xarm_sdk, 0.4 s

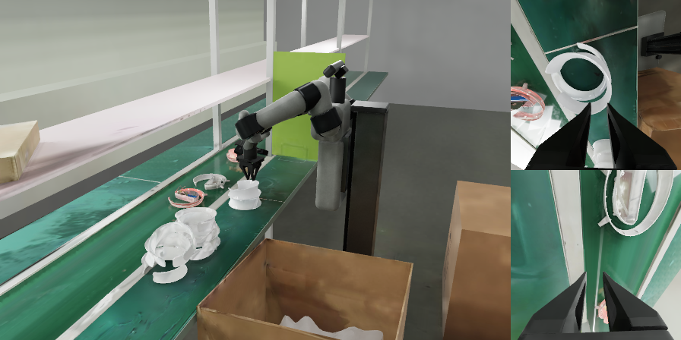R 506 -287 93, 30 0 -95, 95 4 30, 26. L 327 18 138, -1 -2 -100, -98 21 1, 24. Camera -377 1675 829, 36 -87 -34, -92 -38 0
right.set_servo_cartesian([506.4, -286.7, 92.6, 162.6, 0.5, 92.4])
right.set_gripper_position(241)
left.set_servo_cartesian([327.3, 17.8, 137.9, 179.5, -1.2, -102.1])
left.set_gripper_position(231)

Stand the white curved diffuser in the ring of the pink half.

right.set_servo_cartesian([506.4, -286.9, 92.6, 162.6, 0.6, 92.4])
right.set_gripper_position(246)
left.set_servo_cartesian([321.2, 17.6, 137.4, 178.5, -1.3, -102.5])
left.set_gripper_position(243)
